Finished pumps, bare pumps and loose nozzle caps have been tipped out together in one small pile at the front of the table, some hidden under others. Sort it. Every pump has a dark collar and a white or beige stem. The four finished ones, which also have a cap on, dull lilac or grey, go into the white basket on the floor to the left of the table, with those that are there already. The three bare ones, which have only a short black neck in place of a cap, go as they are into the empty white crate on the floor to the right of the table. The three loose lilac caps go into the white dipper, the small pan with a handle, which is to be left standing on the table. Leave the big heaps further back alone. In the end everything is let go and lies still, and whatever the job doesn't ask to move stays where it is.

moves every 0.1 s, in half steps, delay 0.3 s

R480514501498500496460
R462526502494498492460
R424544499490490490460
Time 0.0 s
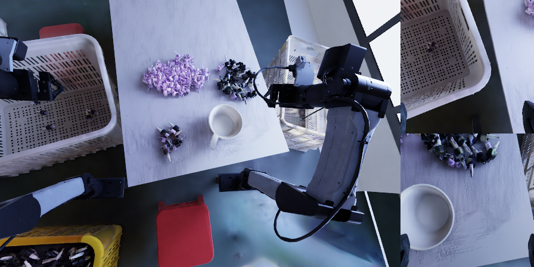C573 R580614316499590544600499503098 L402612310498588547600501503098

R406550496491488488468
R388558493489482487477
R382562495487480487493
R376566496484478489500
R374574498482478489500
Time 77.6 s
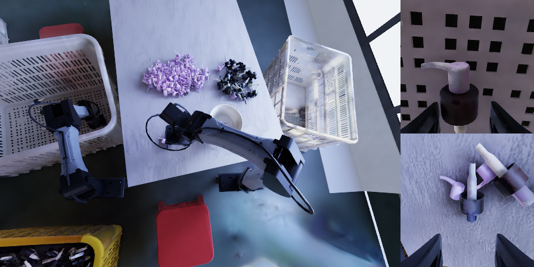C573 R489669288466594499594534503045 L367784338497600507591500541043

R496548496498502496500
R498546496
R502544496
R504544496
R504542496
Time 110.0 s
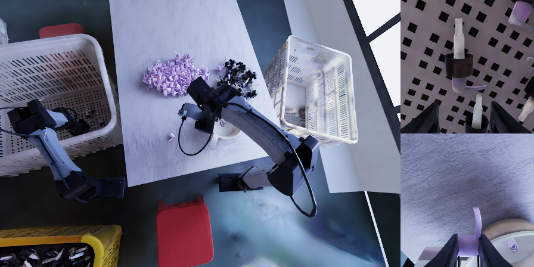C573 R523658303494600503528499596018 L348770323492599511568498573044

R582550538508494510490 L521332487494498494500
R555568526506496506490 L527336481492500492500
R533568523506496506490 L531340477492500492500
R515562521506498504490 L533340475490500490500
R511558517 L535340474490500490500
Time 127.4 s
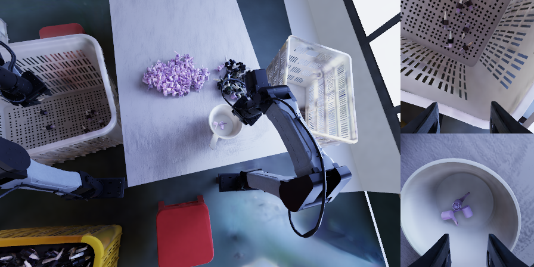C573 R559653313500599516574511434032 L373652321491598516567494574044

R488494495504496506500
R490496498504496504500
R492498498
R496500500
hold
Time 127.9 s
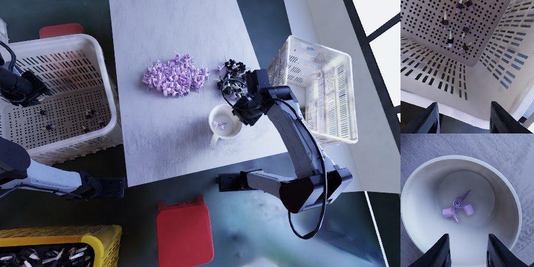C573 R558652313498599517575513435032 L373652321491598516567494574044

hold
hold
hold
hold
hold
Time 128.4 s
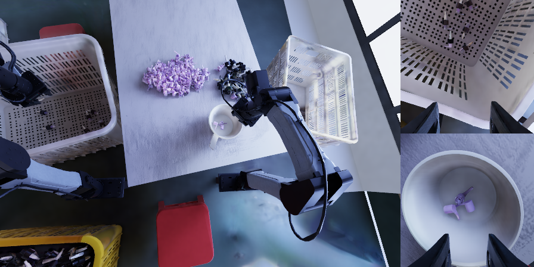C573 R557652312497598517576514436032 L373652321491598516567494574044

hold
hold
hold
hold
hold
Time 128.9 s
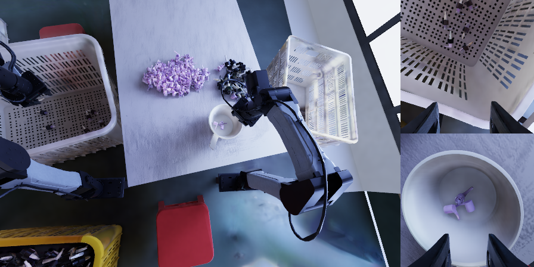C573 R557652312497598517576514436032 L373652321491598516567494574044

hold
hold
hold
hold
hold
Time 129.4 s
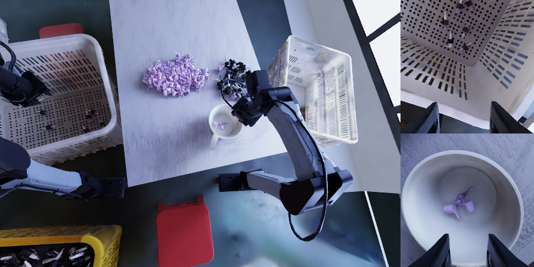C573 R557652312497598517576514436032 L373652321491598516567494574044

done
